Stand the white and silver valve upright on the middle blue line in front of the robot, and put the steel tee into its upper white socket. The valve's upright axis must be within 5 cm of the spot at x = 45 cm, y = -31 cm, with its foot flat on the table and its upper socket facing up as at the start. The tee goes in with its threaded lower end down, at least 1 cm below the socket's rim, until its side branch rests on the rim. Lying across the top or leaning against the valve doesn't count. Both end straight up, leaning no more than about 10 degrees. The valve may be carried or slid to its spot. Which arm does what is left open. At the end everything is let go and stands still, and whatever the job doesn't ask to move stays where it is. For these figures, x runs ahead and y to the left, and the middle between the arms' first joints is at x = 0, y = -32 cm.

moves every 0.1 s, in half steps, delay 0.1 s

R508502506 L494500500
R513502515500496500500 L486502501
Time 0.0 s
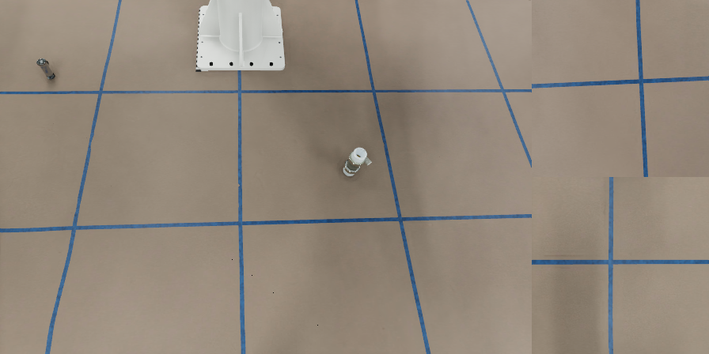C566 R288650324494600496400494498087 L702644345504600496400504500088

R542508542500494500494 L460504502
R567512565498490500494 L434508503
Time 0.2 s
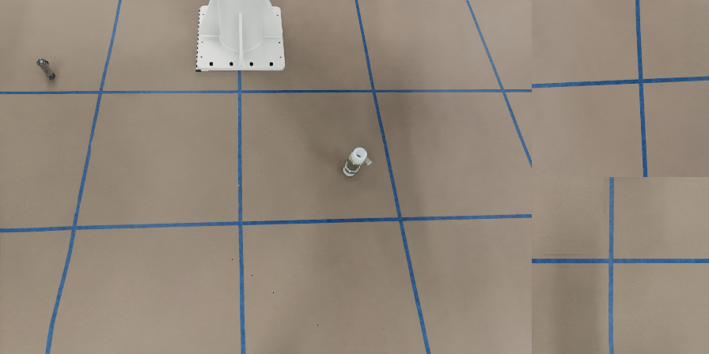C566 R289650325494600497400494497087 L701644344504600496400504500088

R600520598498486498492 L394512506500500500494
R625524621498484498490 L362516506502500502494
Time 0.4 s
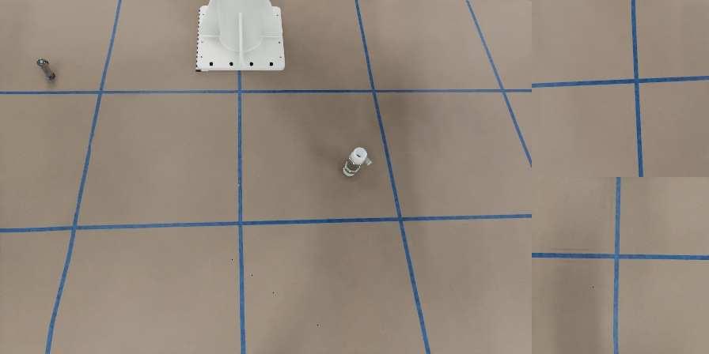C566 R294651330494600496400494495085 L697644345504600496400504500088

R643528640498482498491 L334518507502498502493
R652528650498480498495 L316520509
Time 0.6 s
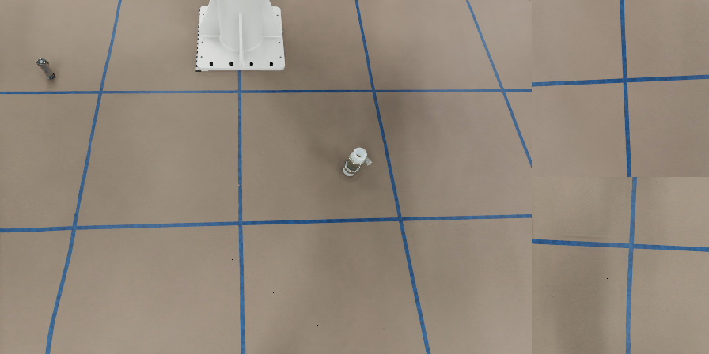C566 R302653337495600496401495491081 L688645345504600496400504500086

R656530658498478498493 L303522510502498502494
R656530662496476498495 L297522512
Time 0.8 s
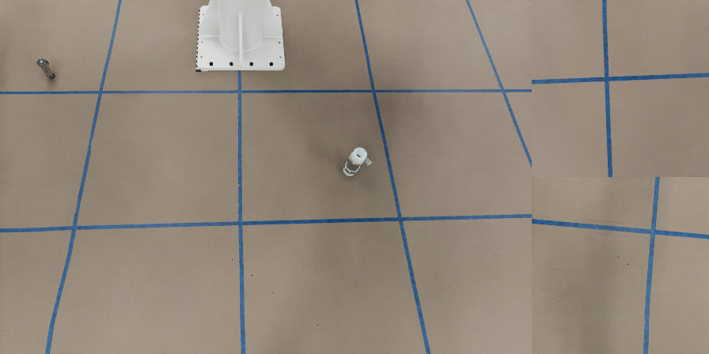C566 R311655346495600495401495487077 L677647345503600497400503499082

R652532666496476498494 L293524512502498502495
R645534668496474498495 L293524512
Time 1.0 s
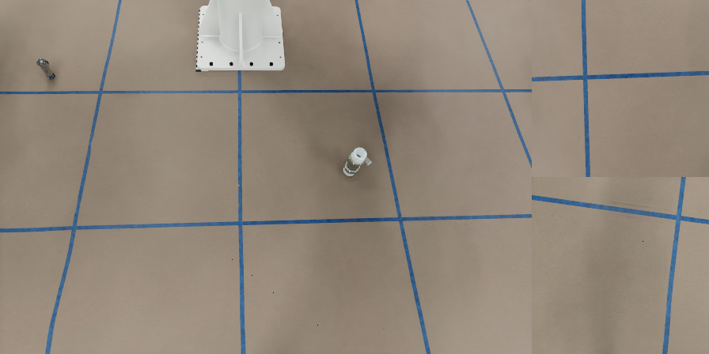C566 R320658356496600494402495482075 L665648346503600497400503499081

R633536669496476498493 L291522512
R623538669498476498494 L289522512
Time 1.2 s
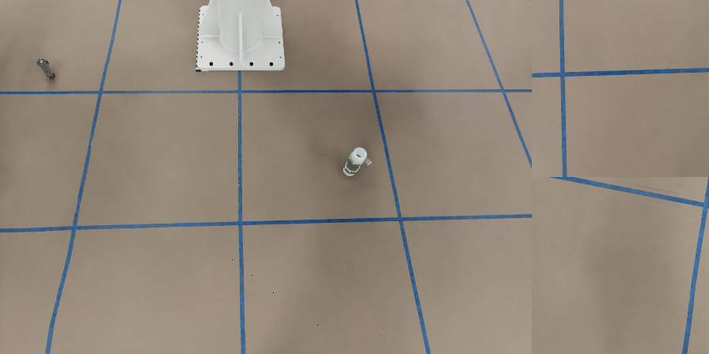C566 R328660366496600493403495477072 L653650347503600498400503498079

R607540666498478496494 L289522512502500502495
R596542664498478496495 L291522512
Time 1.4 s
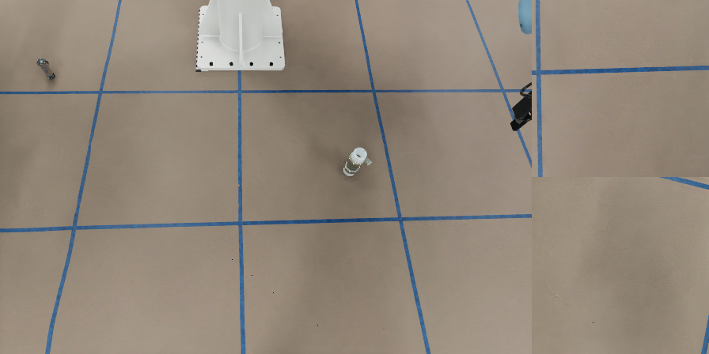C566 R336663377497600493404495472070 L640651347502600498400502498077

R580542657498480496494 L291522512502498502495
R568542651498482496500 L291522512502498502495
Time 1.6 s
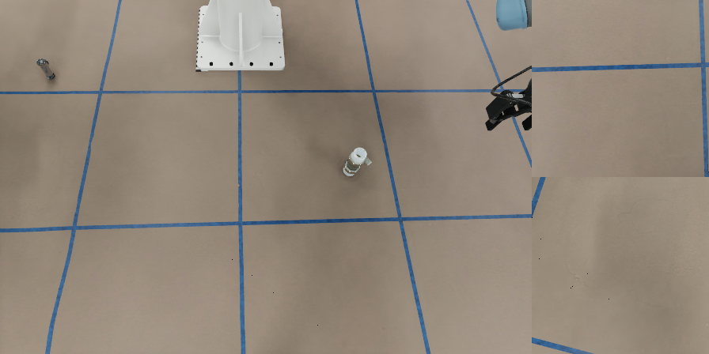C566 R341666386498600492405495468067 L628653348502600498400502498075

R552540640498484496495 L291522512502498502495
R543540632498486498500 L289522512
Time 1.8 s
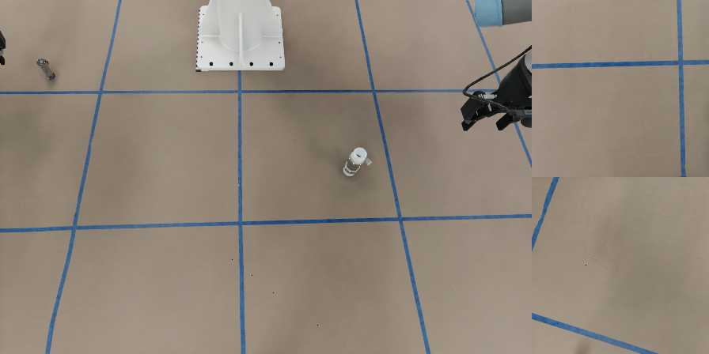C566 R345669396498600492407495464065 L615654348502600499400502498073

R533538621498488498500 L289524512502500502495
R526536613498490498500 L289526512
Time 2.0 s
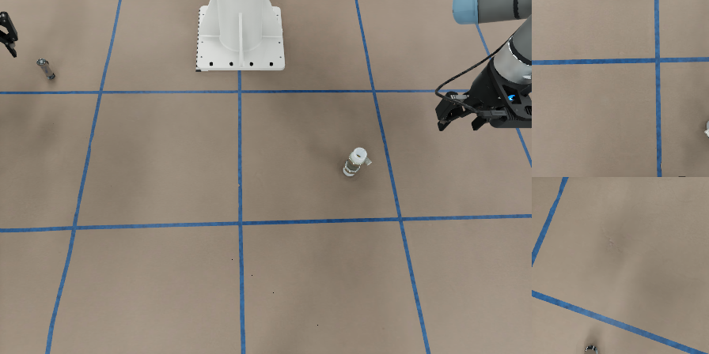C566 R347672403498600492408495462063 L603655349501600499400501497071

R518534603498492498500 L297538510
R514534597498492496500 L305548510500498502500
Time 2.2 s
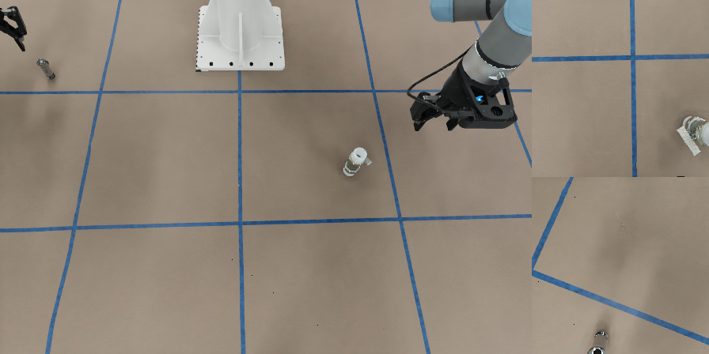C566 R348674410499600491409495460062 L590657350501600499400501498069

R509530584500492496495 L331556509
R505528574500492496495 L356558508
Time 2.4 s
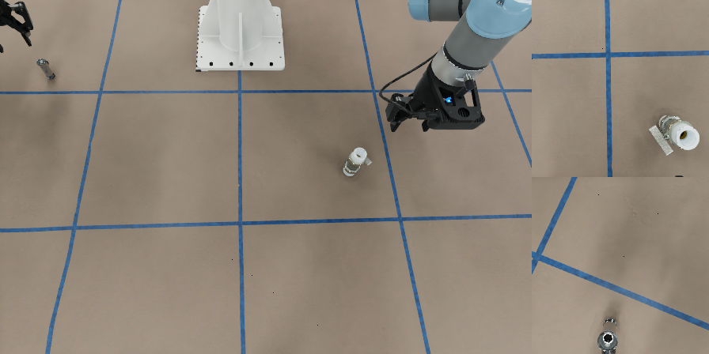C566 R349676416499600491409495458062 L579660350501600500400501497068

R504520554500494498493 L392548506500498502495
R502514540 L422536505502500502495
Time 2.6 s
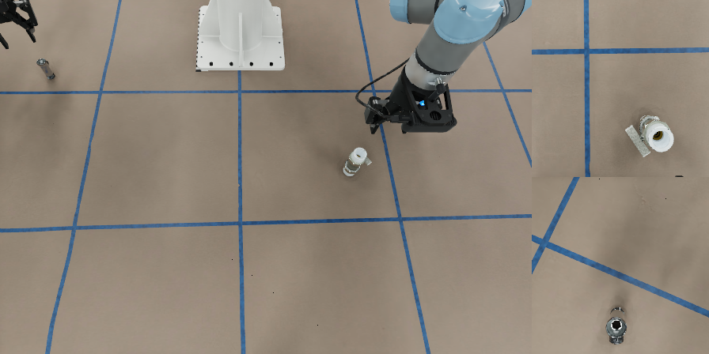C566 R349678420500600491410496457060 L571664351501600500400501497068

R501508524 L452524502502500502495
R501504514 L472514501
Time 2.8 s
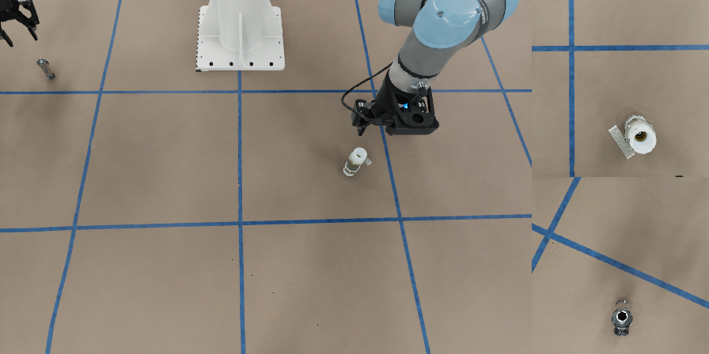C566 R349678423500600491410496456057 L567666351500600500400500497065

R500502506 L486508501
L492504500
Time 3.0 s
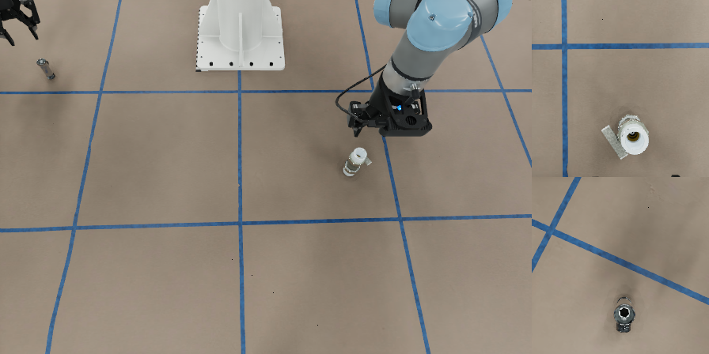C566 R349679423500600491410496456055 L565666351500600500400500497063

L496502500
hold
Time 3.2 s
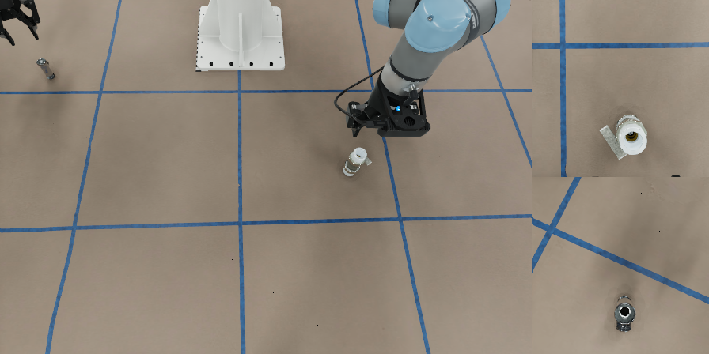C566 R349679423500600491410496456055 L565667351500600500400500497063

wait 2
R502504498 L496504498
R506506494 L496508496
R515518485 L497522486
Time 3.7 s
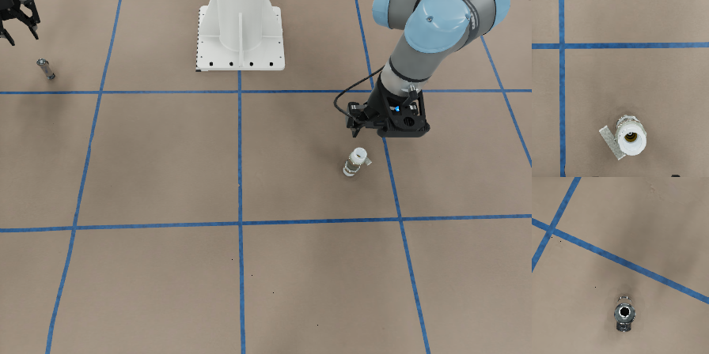C566 R349679423500600491410496456055 L565667351500600500400500497063

R523530475500502500500 L497538478
R529552469 L497560474
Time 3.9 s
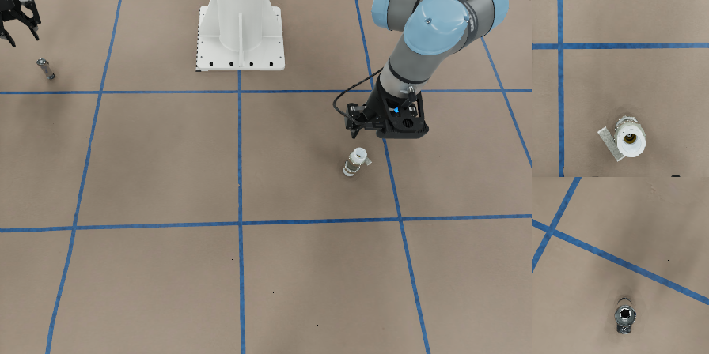C566 R350680422500600491410496456055 L565668350500600500400500497063

R533570463500504500500 L497580472
R527578467 L497586478
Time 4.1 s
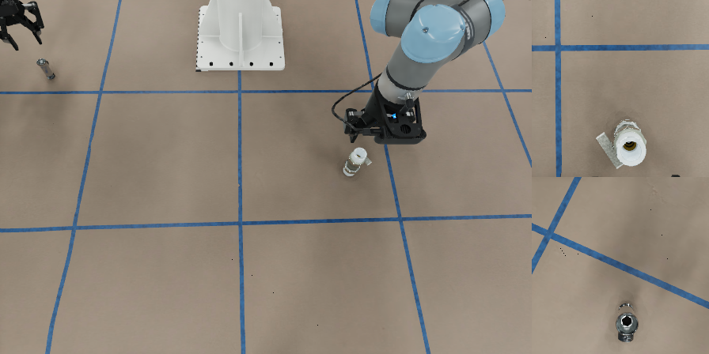C566 R351683421500600491410496457055 L564672348500600501400500497063

R521580473 L499586486
R515566481 L498570492
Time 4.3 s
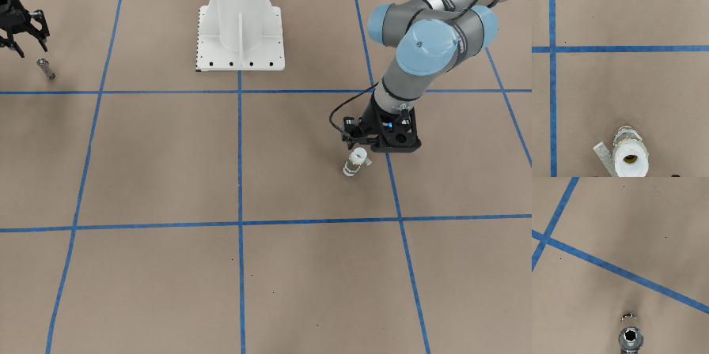C566 R353688419500600491410496457055 L564677347500600501400500497063

R510550488 L500554496
R506532492 L500534498
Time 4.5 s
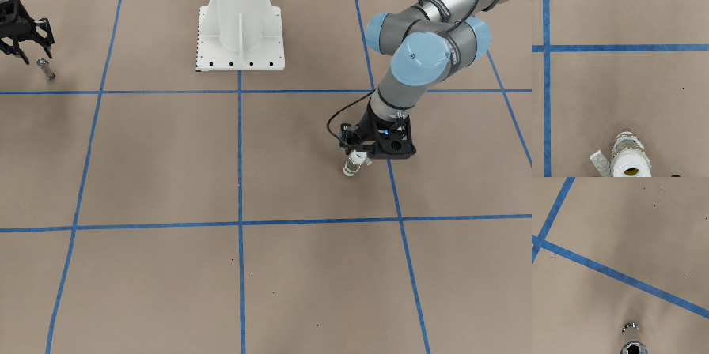C566 R354692418500600491409496458055 L564682346500600500400500497063

R504520496 L502520498
R502510498 L502510500
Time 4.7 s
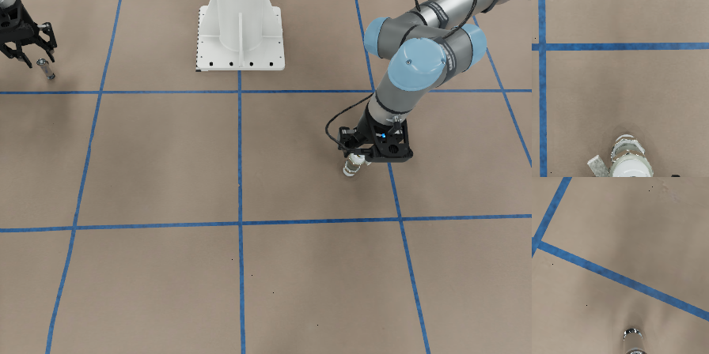C566 R354693417500600491409496458055 L564683346500600500400500497063

R502506498 L502506500
hold
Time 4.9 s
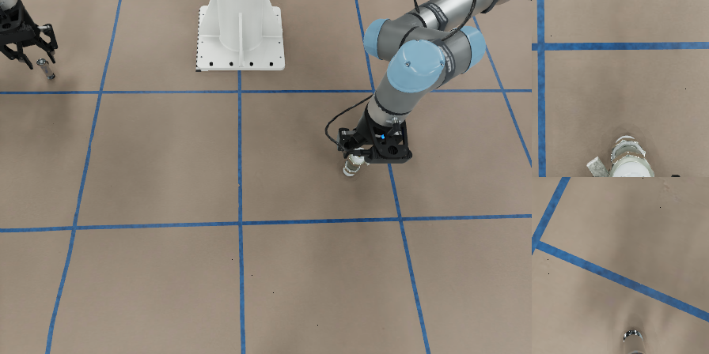C566 R354694417500600491409496458055 L564684346499600500400500497063

hold
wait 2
R500502500500502498460 L502500500500500498460
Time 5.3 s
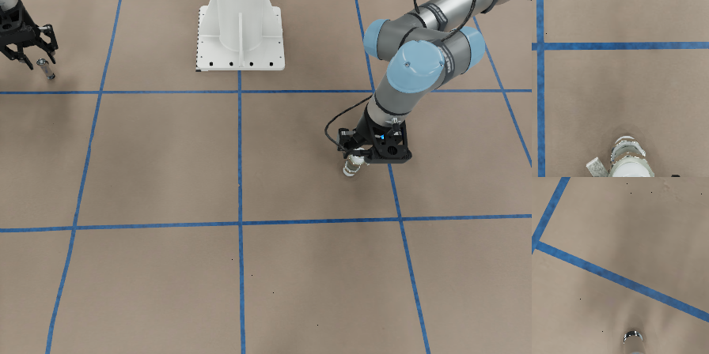C566 R354694417500600491409496458055 L564684346500600500400500497063

R500502500500502498460 L502500500500500498460
R500500500500502498460 L502500500500500500460
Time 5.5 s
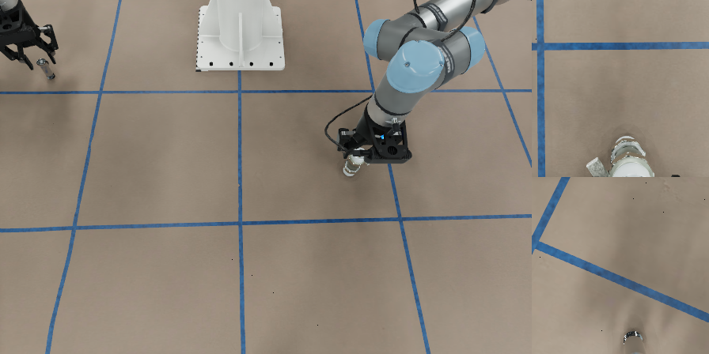C566 R354694417500600491409496458055 L564684346500600500400500497063

hold
R502500500500500500460 L500500500500500500460
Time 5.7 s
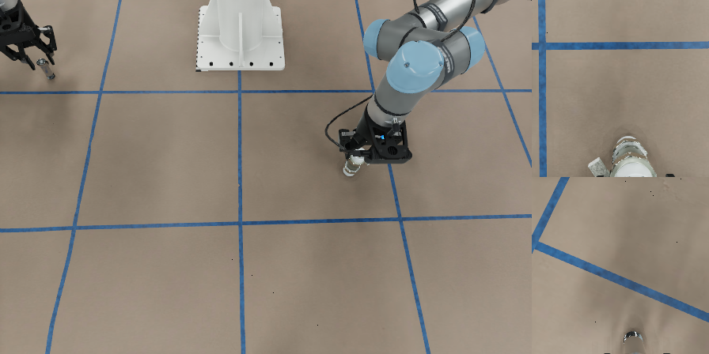C566 R354694417500600491409497458031 L564684346500600500400500497039

R500500500500500500468 L500500500500500500461
R500500500500500500474 L502496502500500500467
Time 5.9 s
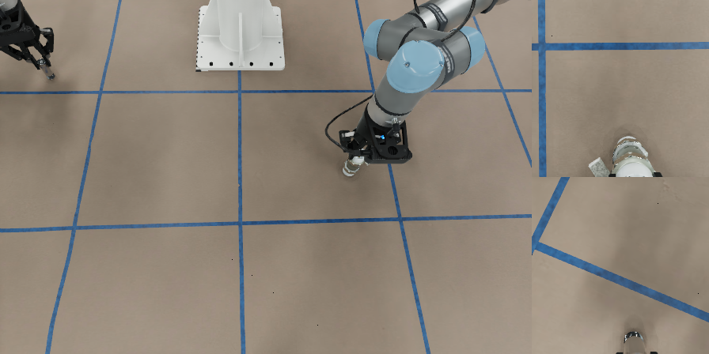C566 R354694417500600491409497458026 L564684346500600500400500497035

R500500500500500500474 L502496500500500500467
R500492500500500500474 L502492500500500500467
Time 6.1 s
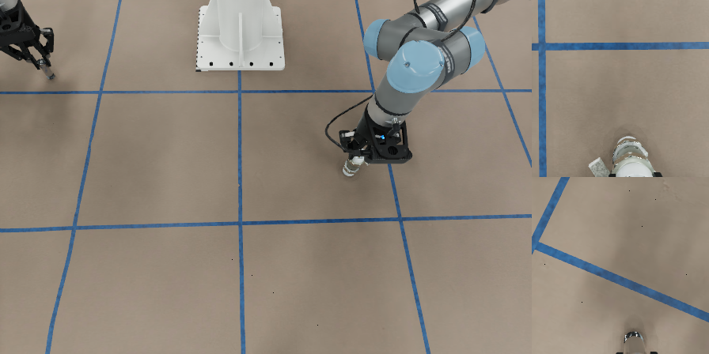C566 R354694417500600491409497458026 L564684346500600500400500497035

R500484500 L500488500
R500456502504500500490 L500474500
R500430502508500500490 L500462500
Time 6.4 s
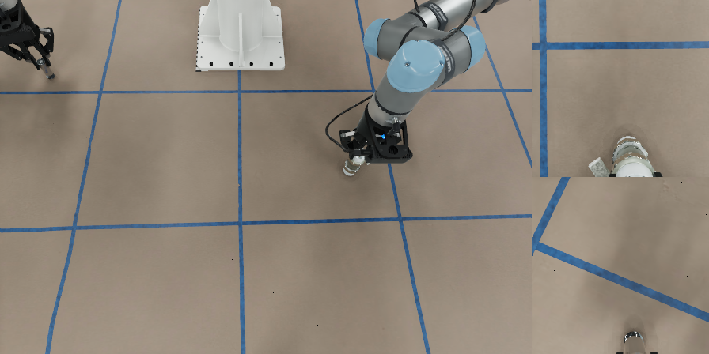C566 R354693417501600491409497458026 L564684347500600500400500497035

R500410502512500500490 L500452498
R500396502514500501490 L500446498
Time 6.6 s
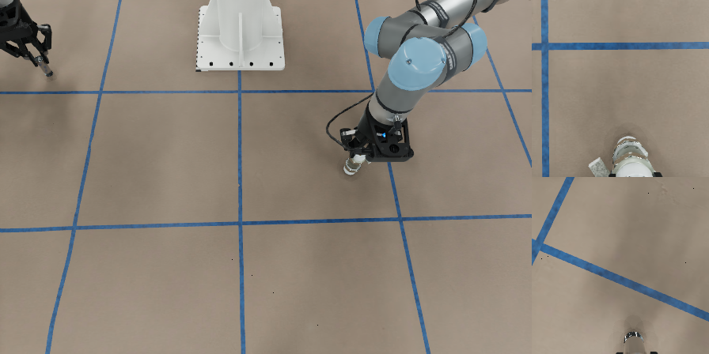C566 R354689417500600493409497458026 L565681347500600501400500497035

R500410502514500501490 L498452498
R500426502514500501490 L498458498
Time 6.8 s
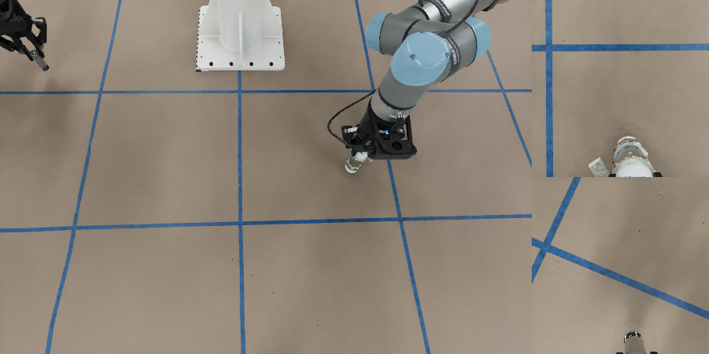C566 R354683417500600496409499458026 L565679347500600501400500497035

R500450502510500500490 L498470498
R500470500506500500490 L498480498
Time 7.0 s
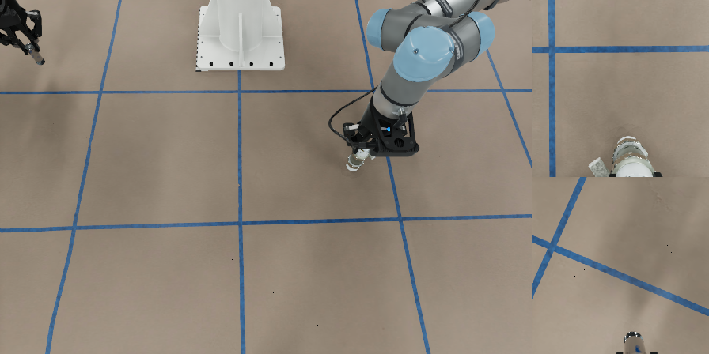C566 R354679417500600499409500458026 L565677347500600501400500497035

R500482500 L498488498
R500490500 L498492498
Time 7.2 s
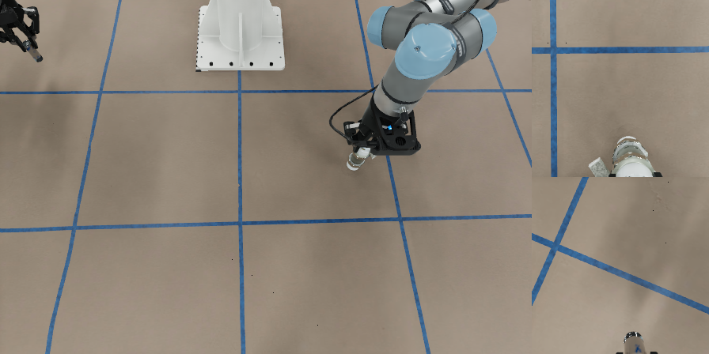C566 R354677417500600500409500458026 L565676347500600501400500497035

R500494500 L498494498
L498496498
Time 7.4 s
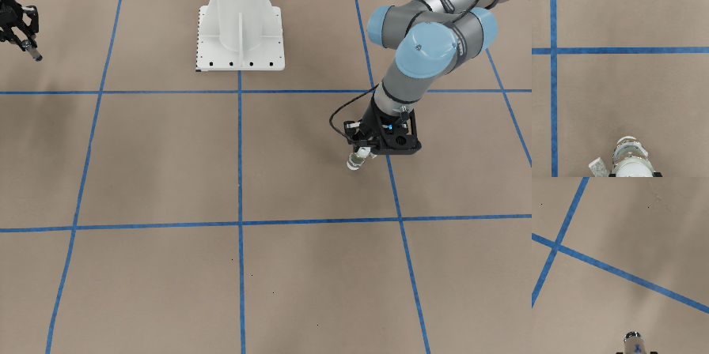C566 R354677417500600500409500458026 L565675347500600501400500497035

L498496498
hold
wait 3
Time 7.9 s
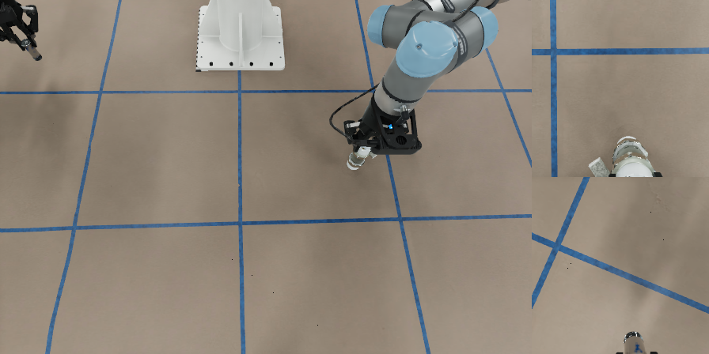C566 R354677417500600500409500458026 L564675346500600500400500497035

hold
R510498496 L492500500
R520496491 L484500499
R557488472 L454502500
R592482456 L426502501
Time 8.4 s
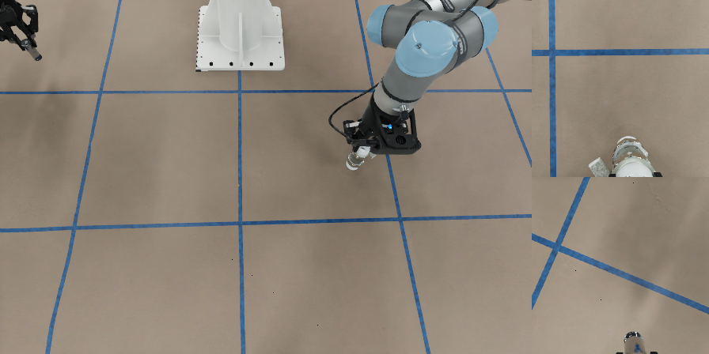C566 R355676417500600500409500458026 L563674346500600500400500497035

R633472435 L382504503
R663464418 L346504504
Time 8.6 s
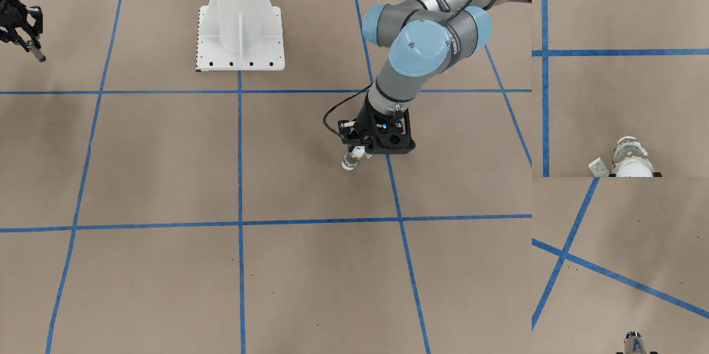C566 R361675414500600500409500458026 L558674346500600500400500497035

R686458407 L316504505
R698452400 L296504504
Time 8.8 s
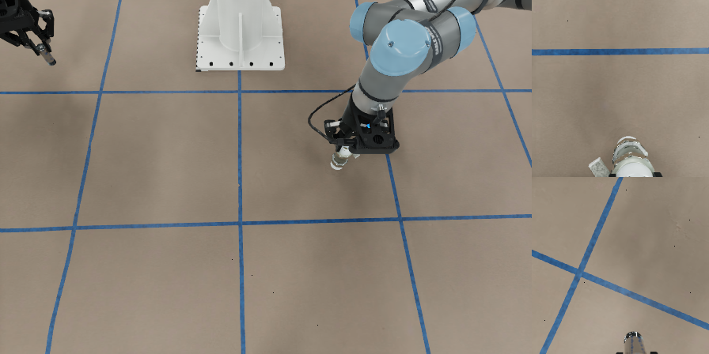C566 R371674409500600500409500458026 L549675346500600500400500497035

R704450396 L284502505
R706448396 L276502505
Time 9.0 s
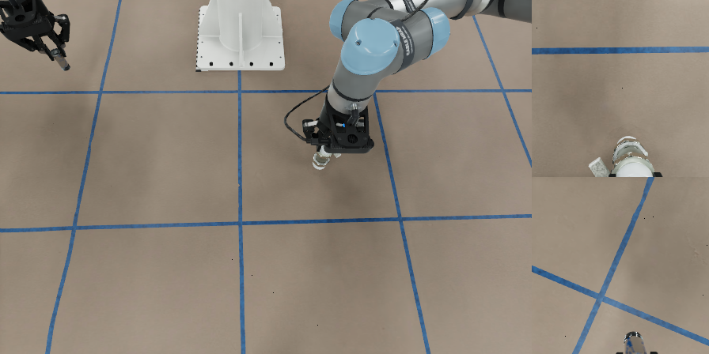C566 R383671403500600500409500458026 L536675346500600500400500497035

R708448396 L278504505
R708446396 L280506505
